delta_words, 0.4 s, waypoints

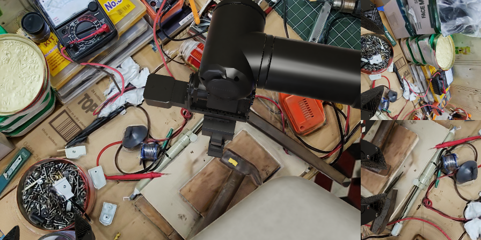R 76 1067 164, 4 99 -12, 21 11 97, 46. L -221 935 6, -16 60 78, 98 0 20, 92. Camera 1162, 0 98 18, 100 0 0

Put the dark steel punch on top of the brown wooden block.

R right 3 down 10 tipaway 3 cw 17 tipright 1 open 17
